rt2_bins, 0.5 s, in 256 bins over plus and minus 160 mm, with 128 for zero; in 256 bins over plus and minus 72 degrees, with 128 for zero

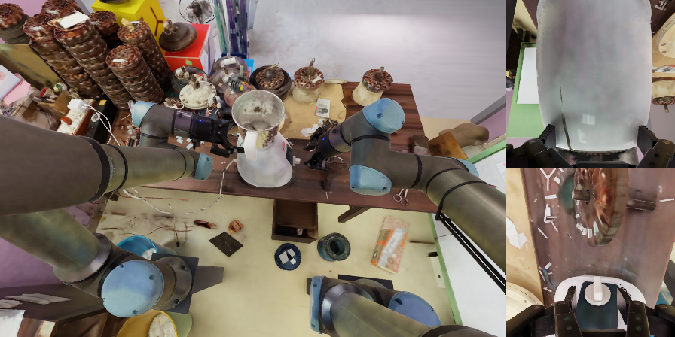R 434 -111 128, 16 34 -93, -98 -1 -17, 49. L 439 94 209, 5 -94 -34, 100 5 0, 88. Camera 77 10 773, 42 8 -91, 10 -99 -4

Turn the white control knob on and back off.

0 129 133 105 128 129 127 157 128 128 128 128 128 128 0
